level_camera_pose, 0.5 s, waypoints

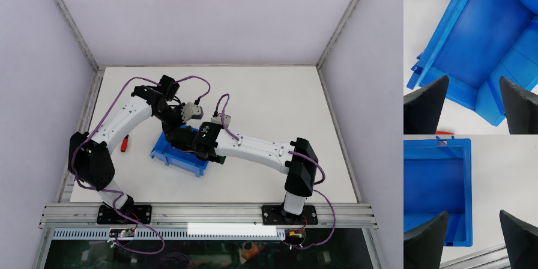R 26 790 371, 20 80 56, 93 3 -36, 61. L -98 802 445, 49 87 2, 18 -8 -98, 61. Camera 939, -1 87 49, 100 1 0
R507698343520580556593503464061 L476701361549587502518492402061

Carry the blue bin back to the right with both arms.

R512697357496583555600505500062 L469697345524593529580498439062
